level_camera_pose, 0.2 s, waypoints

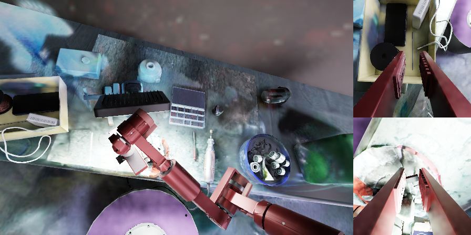R -13 702 102, 10 99 7, -60 1 80, 16. L -473 498 168, 45 88 13, 27 0 -96, 17. Base. Head -20 72. Camera 744, 21 91 35, 97 -23 0
R497676276510599507440501580016 L382624292545588513527500404017 B500500500 E500500

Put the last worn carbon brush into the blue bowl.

R494667270509599496442508581013 L382624292545589513527500404016 E501500
